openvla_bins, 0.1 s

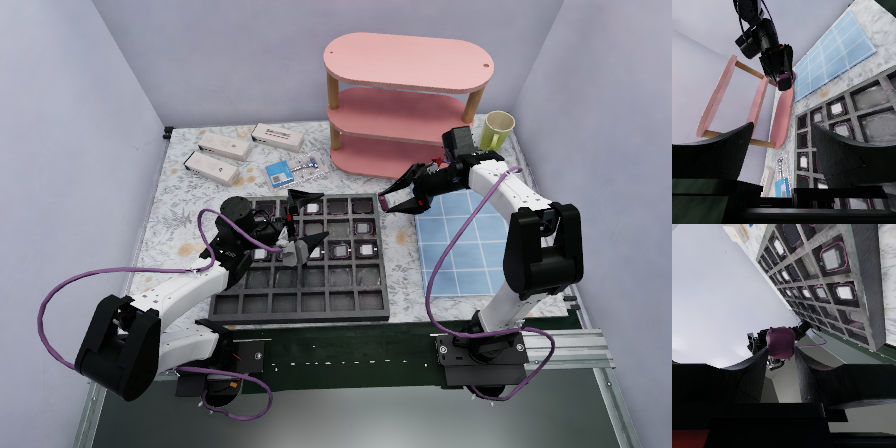R 122 -55 889, -84 20 51, 39 87 30, 40. L -31 -18 849, 97 -18 14, 11 90 41, 90. Camera 938, -3 -51 -86

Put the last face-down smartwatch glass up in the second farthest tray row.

121 129 126 131 115 125 82 132 126 128 135 134 128 255
